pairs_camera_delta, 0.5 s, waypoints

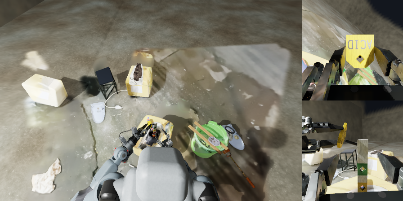R 60 249 1070, -52 -77 37, 85 -42 33, 69. L -19 192 1065, 66 -61 45, 55 -2 -83, 47. Camera 1475, -1 -62 -79

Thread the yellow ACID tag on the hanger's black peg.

R: position x=+0 y=+0 z=+0 rotation rx=+0.0 ry=+0.0 rz=-0.1 grip=+1 | L: position x=+9 y=-5 z=+5 rotation rx=+0.0 ry=+0.2 rz=-0.1 grip=-17
